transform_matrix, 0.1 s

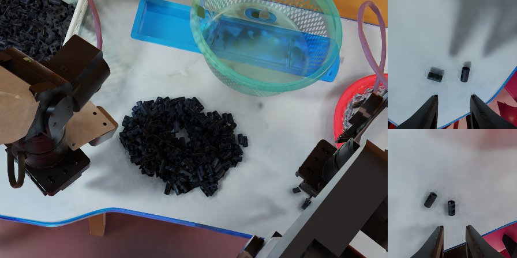R 105 -372 50, -1 -1 -100, -81 -59 1, 19. L 225 -8 49, 1 0 -100, -87 -49 -1, 29. Camera -40 -31 759, 36 -24 -90, -26 -95 15
right matrix: 0.593 -0.805 -0.009 0.105 -0.805 -0.593 -0.006 -0.372 0.000 0.011 -1.000 0.050; gripper: 0.019
left matrix: 0.487 -0.873 0.011 0.225 -0.873 -0.487 -0.004 -0.008 0.009 -0.007 -1.000 0.049; gripper: 0.029

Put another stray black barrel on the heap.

right matrix: 0.591 -0.807 -0.008 0.104 -0.807 -0.591 -0.001 -0.370 -0.003 0.007 -1.000 0.050
left matrix: 0.477 -0.879 -0.007 0.222 -0.879 -0.477 0.006 -0.008 -0.009 0.003 -1.000 0.049; gripper: 0.028
